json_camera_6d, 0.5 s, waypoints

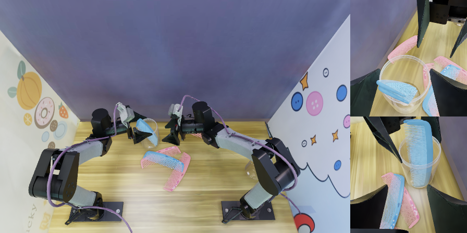R -40 70 896, -95 6 30, 15 -77 63, 67. L -123 40 912, 94 -23 27, 34 78 -52, 85. Camera 951, 1 -55 -84
{"right": {"position": [-0.040, 0.070, 0.896], "rotation": [-0.269, -0.640, -0.719, 0.152, -0.766, 0.625], "gripper": 0.067}, "left": {"position": [-0.123, 0.040, 0.912], "rotation": [0.091, -0.578, -0.811, 0.338, 0.784, -0.521], "gripper": 0.085}}

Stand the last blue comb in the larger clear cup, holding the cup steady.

{"right": {"position": [0.000, 0.131, 0.895], "rotation": [-0.699, -0.585, -0.412, 0.327, -0.773, 0.543], "gripper": 0.068}, "left": {"position": [-0.126, 0.038, 0.914], "rotation": [0.092, -0.580, -0.809, 0.350, 0.780, -0.519], "gripper": 0.073}}
